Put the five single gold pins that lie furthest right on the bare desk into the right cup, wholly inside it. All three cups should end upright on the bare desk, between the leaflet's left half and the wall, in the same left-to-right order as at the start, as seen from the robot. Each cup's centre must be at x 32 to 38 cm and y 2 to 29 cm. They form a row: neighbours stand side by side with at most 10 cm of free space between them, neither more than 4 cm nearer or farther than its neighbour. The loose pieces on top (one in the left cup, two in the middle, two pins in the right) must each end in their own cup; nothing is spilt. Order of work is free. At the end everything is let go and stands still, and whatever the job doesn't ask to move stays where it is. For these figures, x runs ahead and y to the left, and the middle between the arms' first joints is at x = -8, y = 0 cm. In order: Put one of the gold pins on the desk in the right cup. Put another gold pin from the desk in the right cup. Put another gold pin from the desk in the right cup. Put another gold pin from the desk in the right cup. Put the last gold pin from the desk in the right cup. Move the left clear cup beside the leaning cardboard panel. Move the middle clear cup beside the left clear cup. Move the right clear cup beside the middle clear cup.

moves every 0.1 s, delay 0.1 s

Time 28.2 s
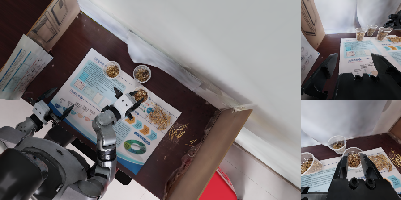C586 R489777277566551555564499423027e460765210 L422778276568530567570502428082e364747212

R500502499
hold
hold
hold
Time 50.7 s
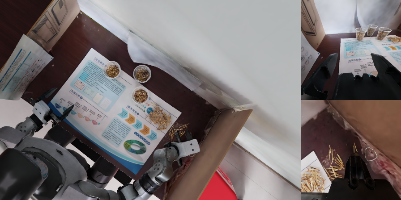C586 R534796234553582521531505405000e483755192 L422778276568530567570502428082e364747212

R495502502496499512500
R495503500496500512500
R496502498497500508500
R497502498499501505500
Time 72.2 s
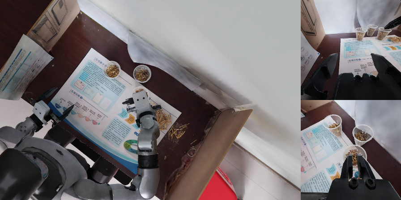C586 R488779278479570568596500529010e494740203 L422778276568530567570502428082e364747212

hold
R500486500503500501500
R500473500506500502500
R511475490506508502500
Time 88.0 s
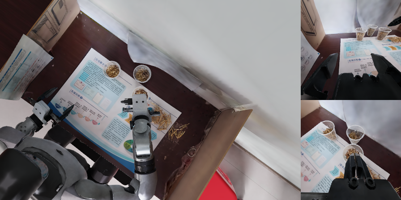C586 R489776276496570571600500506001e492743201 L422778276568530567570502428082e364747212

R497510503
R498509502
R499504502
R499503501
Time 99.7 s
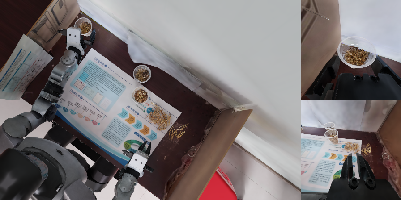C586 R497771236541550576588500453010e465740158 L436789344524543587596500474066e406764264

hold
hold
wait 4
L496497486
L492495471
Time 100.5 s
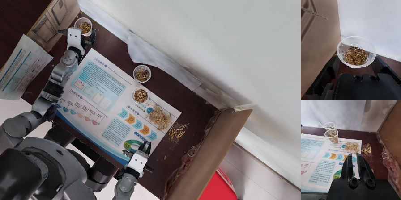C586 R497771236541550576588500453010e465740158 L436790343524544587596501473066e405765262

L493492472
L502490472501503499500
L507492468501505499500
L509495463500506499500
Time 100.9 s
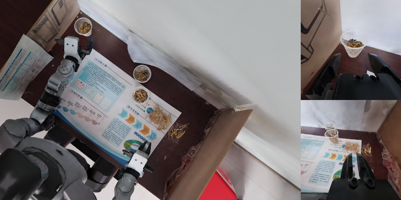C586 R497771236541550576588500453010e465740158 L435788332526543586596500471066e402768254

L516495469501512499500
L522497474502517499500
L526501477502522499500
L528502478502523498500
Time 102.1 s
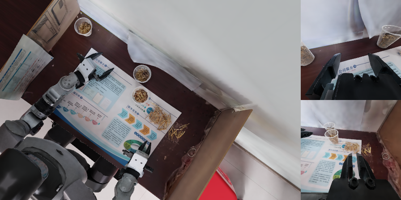C586 R497771236541550576588500453010e465740158 L461788309579537550552502415066e393768254

L525504479499522497500
L525504480499521497500
L515503486498514498500
L513503488498512498500
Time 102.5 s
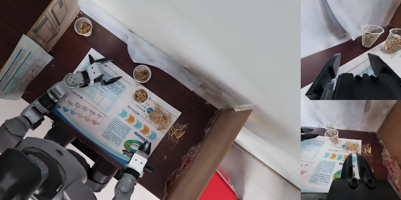C586 R497771236541550576588500453010e465740158 L470788302589535528529502404066e395767259

L512503489498511498500
L513502489499512497500
L508502492498508498500
L507501494498506498500
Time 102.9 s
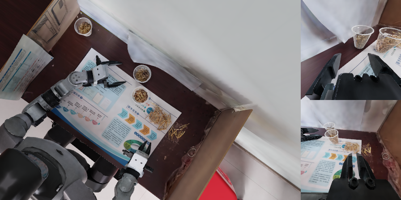C586 R496771236541550576588500453010e465740158 L474789298593534516516502401066e397766261

L506500495498504498500
L507500496498504498500
L507500495498504498500
L507500496498504498500
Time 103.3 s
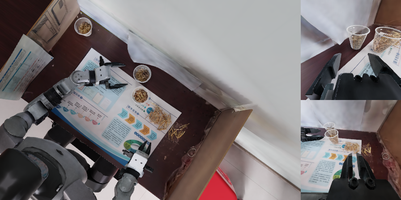C586 R496771236541550576588500453010e465740158 L477789297594533510510501400066e399765263

L507500495498504498500
L505500497498503498500
L502499498
hold
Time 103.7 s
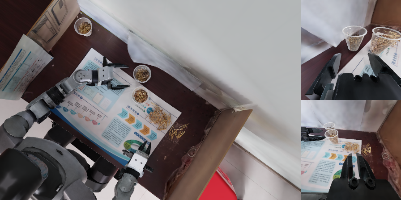C586 R496771236541550576588500453010e465740158 L478790295594533505505501400066e401764264

L500498501
L500498501
L500498501
L500498501
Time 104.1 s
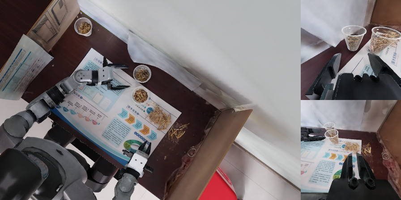C586 R496771236541550576588500453010e465740158 L478790295594533504505500400066e401764264

L500499501
hold
hold
hold
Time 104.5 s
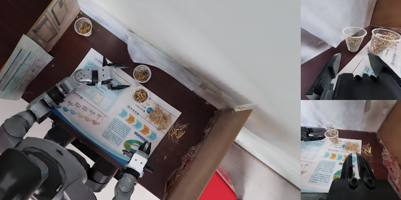C586 R496771236541550576588500453010e465740158 L478789295595532505505500400066e403764264

hold
L513502501
L527502502
L530504502
L523507501
L515508501
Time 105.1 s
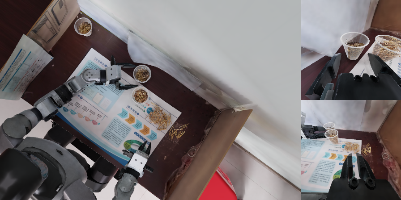C586 R496771236541550576588500453010e465740158 L488789296595530504505498400066e410761266

L513505500
L512503500
L512501501
L508501501502500501492
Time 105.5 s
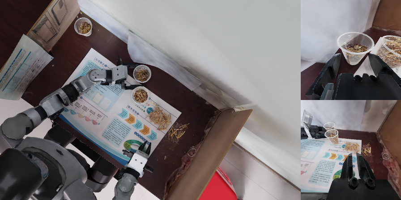C586 R496771236541550576588500453010e465740158 L492790296595531504505498400066e415758267

L503501501502500501492
L501500500502500500484
L501498500502501500484
L501499500502501501484
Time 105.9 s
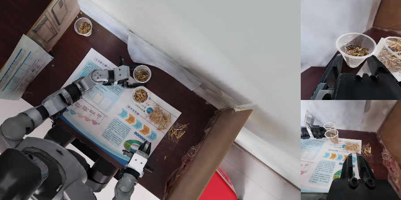C586 R496771236541550576588500453010e465740158 L493791296595531505506498400051e417757267

L501499500501501501484
L501499500501501501492
L501499500501501500492
L501495501501500500492
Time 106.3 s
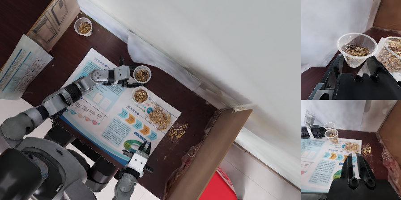C586 R496771236541550576588500453010e465740158 L493791296595532505506499400051e417757267

L501491501
L500483501
L500476502
L500480502
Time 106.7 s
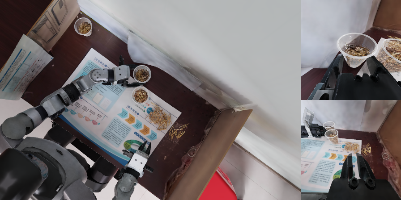C586 R496771236541550576588500453010e465740158 L492788296594533505506500400051e415758267

L502487500
L501495500
L501497500
L501497500
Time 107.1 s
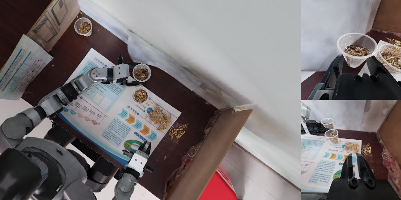C586 R496771236541550576588500453010e465740158 L492785297594533505505500400051e414759267

L501497500
L501497500
L501497500
L501498500
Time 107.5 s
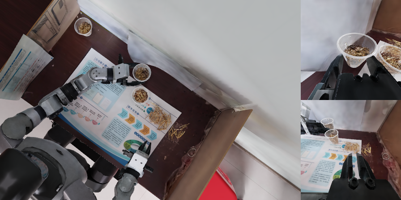C586 R496771236541550576588500453010e465740158 L492785297594532505506500400051e414759267

hold
hold
hold
hold
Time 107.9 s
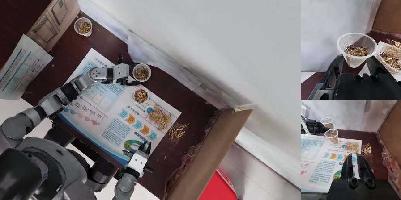C586 R496771236541550576588500453010e465740158 L493785297595532505506500400051e411760266

L486500499500493500490
L472500498500486500490
L462496501500481500490
L463491506502479499490
L463492516502477500490
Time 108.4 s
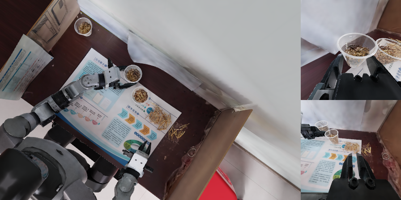C586 R496771236541550576588500453010e465740158 L481786297592532524525498403051e403766259

L464495522502476500490
L467496529502476501490
L470499532501476501490
L472500536501476502490
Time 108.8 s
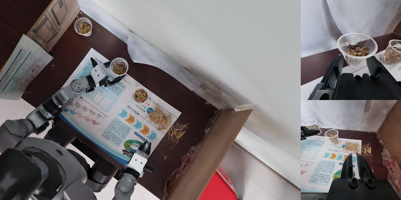C586 R496771236541550576588500453010e465740158 L470784306581531549552499415051e399769254

L472503537501476502490
L472504537501476502490
L474504536500477502490
L482502524501484502490
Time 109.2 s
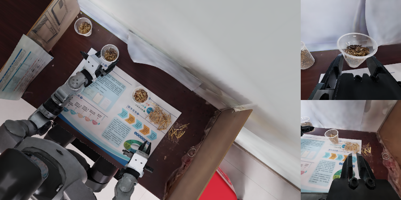C586 R496771236541550576588500453010e465740158 L462784319564531570574498433051e401768253

L485505521501489502490
L486507519501492502490
L486507519501492502490
L487507517501493502490
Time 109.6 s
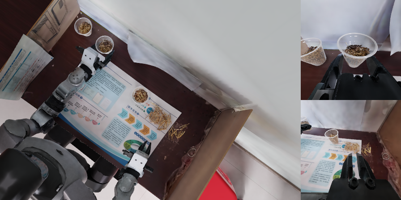C586 R496771236541550576588500453010e465740158 L457785326555532577582498442051e403768255

L491505512501495502490
L494506508
L496508505
L497509504
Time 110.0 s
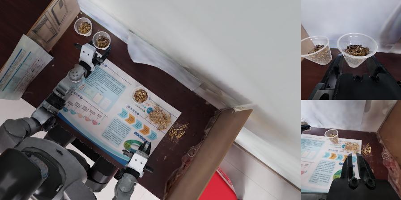C586 R496771236541550576588500453010e465740158 L455788329551532580584499447051e404767256

L497508504
L498507503
L498507504
L499505502
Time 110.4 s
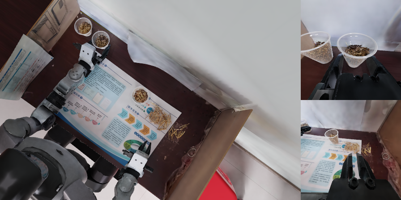C586 R496771236541550576588500453010e465740158 L454791330550532580585499447051e404767257

L499502502501501501516
L500501500501501502516
L500502500500501502512
L499504498
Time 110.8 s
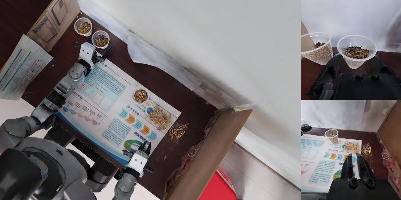C586 R496771236541550576588500453010e465740158 L454790331551531581585499447065e404767258

L499504498
L499504498
L499503499
L499502499
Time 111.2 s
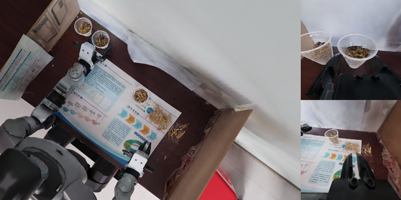C586 R496771236541550576588500453010e465740158 L453790331551532580585499447065e404767258

L500502499
hold
hold
hold
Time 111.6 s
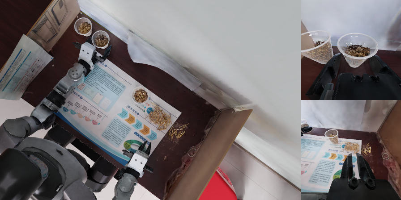C586 R496771236541550576588500453010e465740158 L453791331551532580585500447065e402767256

L492498487
L484496475
L487492477
L492487476502503498510
L491489470501504499510
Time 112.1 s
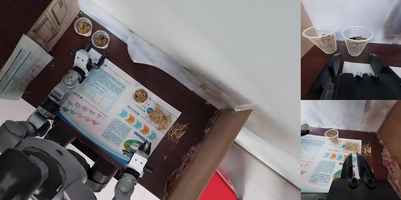C586 R496771236541550576588500453010e465740158 L448791323551533580584500446069e397769249

L488490463500505499506
L501488463500512499500
L512490463499518500500
L523494464499522501500
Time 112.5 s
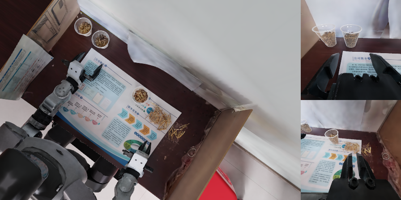C586 R496771236541550576588500453010e465740158 L446788311560534573577501436075e391770243

L527497465497522501500
L529499466497522501500
L529500466497522502500
L530500466497522502500
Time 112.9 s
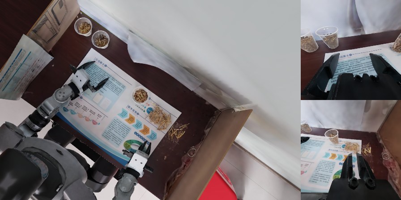C586 R496771236541550576588500453010e465740158 L455787299576536554558502418075e388770244

L530500466497522502500
L529501467497522502500
L527501468497521502500
L517503477497514502500
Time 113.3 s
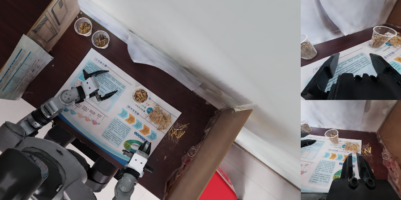C586 R496771236541550576588500453010e465740158 L466787288587539532534502406075e389769248

L515503480497512502500
L514502482498511501500
L515502483498512501500
L511502485498510501500
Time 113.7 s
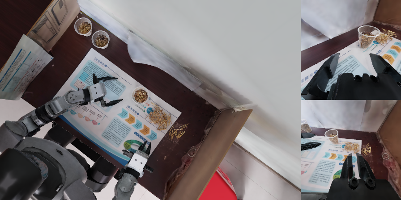C586 R496771236541550576588500453010e465740158 L471787282589541518519502402075e391769251

L510501488498507501500
L508501490498505501500
L507501493498504501500
L507501493498504500500
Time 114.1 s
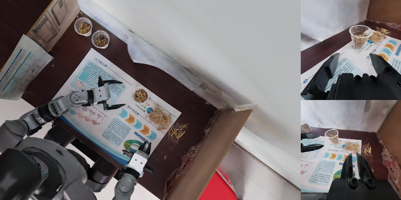C586 R496771236541550576588500453010e465740158 L474787278590543511511502401075e393769253

L507500493498504500500
L507500493498504500500
L506499495499503499500
L503500497
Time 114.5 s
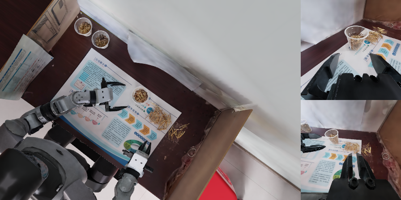C586 R496771236541550576588500453010e465740158 L476788276590544507506502400075e394769254

L502499498
L502497499
L501498500
L501498500
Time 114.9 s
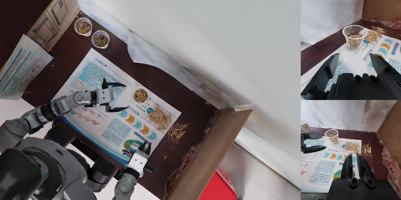C586 R496771236541550576588500453010e465740158 L476788276590544506506502400075e395769254

L501498501
hold
hold
hold
